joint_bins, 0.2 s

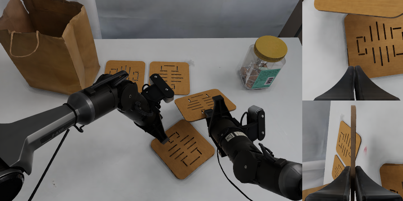R joints 18 90 -29 43 -27 57, 345 -143 125, 83 20 -53, -49 -20 -85, 4. L joints -30 110 -77 -16 43 28, 324 -4 108, 17 -35 -92, -83 -55 6, 0. Camera 5 0 721, 54 2 -84, 2 -100 -1

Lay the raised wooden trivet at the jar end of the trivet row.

121 137 114 142 133 114 0 128 128 128 128 128 128 0
